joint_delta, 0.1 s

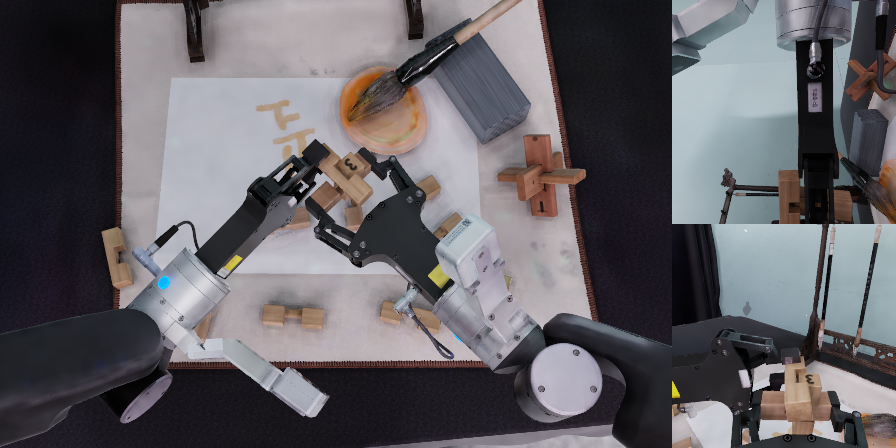R joints 26 46 -76 -104 37 -23 -21, 413 -5 139, 74 68 0, 68 -74 1, 61. L joints -49 47 101 -97 28 18 44, 431 22 163, 68 -72 14, 11 -9 -99, 18. Camera 143 -5 860, 31 1 -95, -3 -100 -2

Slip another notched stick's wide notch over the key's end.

R500500500499499498501458 L504494502510501497504482
